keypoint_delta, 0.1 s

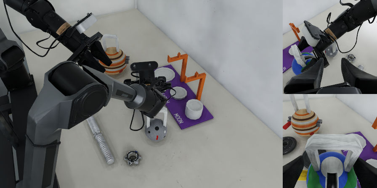R -1 548 610, -11 46 88, 99 1 11, 89. L -114 417 538, 76 56 -33, -40 -1 -92, 33. Camera 669, -1 71 71, 100 1 0

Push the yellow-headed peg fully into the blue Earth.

R502500500497501499507499499 L506502502502501503501502513
